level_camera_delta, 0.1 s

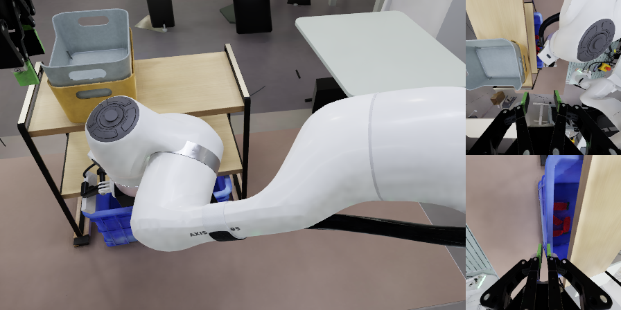R -155 634 449, -6 96 29, -19 -30 94, 14. L -269 275 429, -2 100 8, 20 9 -98, 60. Camera 806, 0 73 69, 100 0 0

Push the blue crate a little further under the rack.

R504514488508500502486 L500500500500500500499
